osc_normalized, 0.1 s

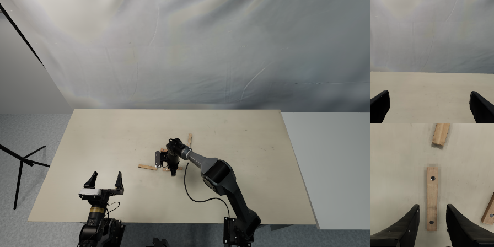R 300 31 49, -2 12 -99, 100 7 -1, 36. L 186 290 236, 100 -3 -2, -3 -100 1, 100. Camera -99 -50 1043, 56 1 -83, 0 -100 -1

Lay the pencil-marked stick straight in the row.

[-0.002, 0.000, -0.062, 0.000, 0.000, 0.000, 0.29, 0.000, 0.000, 0.000, 0.000, 0.000, 0.000, -1.00]
